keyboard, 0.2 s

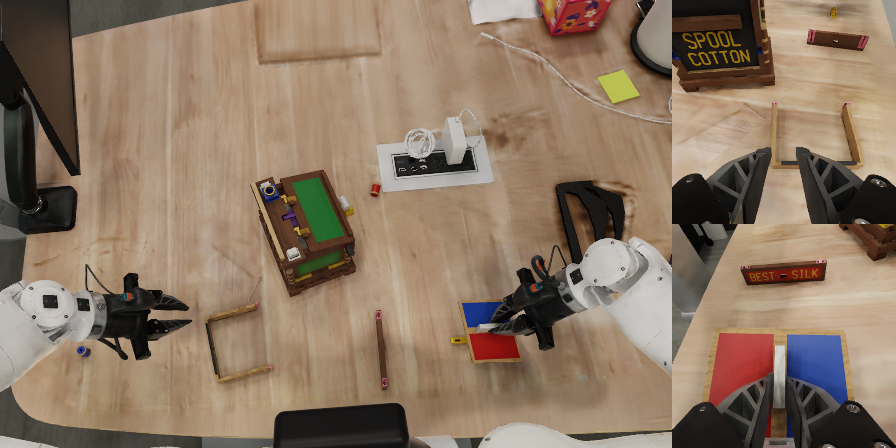R 282 1087 274, -62 76 -18, -10 15 98, 8. L -287 1047 286, 68 71 18, 26 -1 -96, 21. Camera 1169, -1 91 40, 100 1 0

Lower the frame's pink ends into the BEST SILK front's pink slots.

R> a43 r9 s14 i2 e4 l2 x8 L> d10 f22 s42 l2
